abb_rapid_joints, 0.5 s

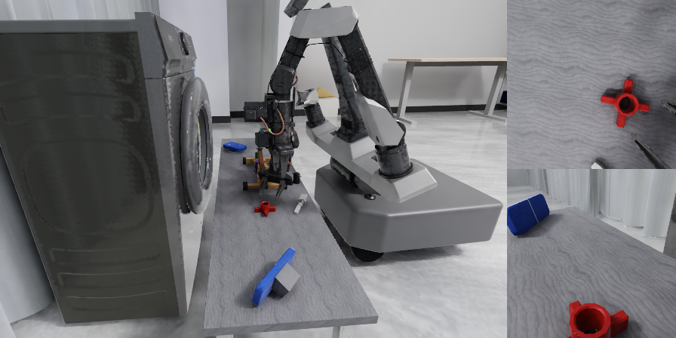R joints 59 160 -93 -50 -9 -18, 296 209 339, 46 72 -52, 84 -54 0, 45. L joints -13 97 -52 22 4 -19, 277 281 459, 0 0 -100, 15 -99 0, 46. Camera 451 1023 770, -12 -92 -37, -99 13 -1
T_ROB_R: MoveAbsJ [58.7,159.8,-93.3,-50.0,-8.5,-18.0], vmax, fine, tool0;
T_ROB_R: g_MoveTo 45.1;
T_ROB_L: MoveAbsJ [-12.9,97.2,-51.9,22.2,3.9,-19.4], vmax, fine, tool0;
T_ROB_L: g_MoveTo 45.9;

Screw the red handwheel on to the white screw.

T_ROB_R: MoveAbsJ [48.4,143.6,-79.8,-38.8,-7.5,-14.9], vmax, fine, tool0;
T_ROB_R: g_MoveTo 46.2;
T_ROB_L: MoveAbsJ [-17.2,108.0,-58.4,17.9,5.6,-62.8], vmax, fine, tool0;
T_ROB_L: g_MoveTo 47.0;
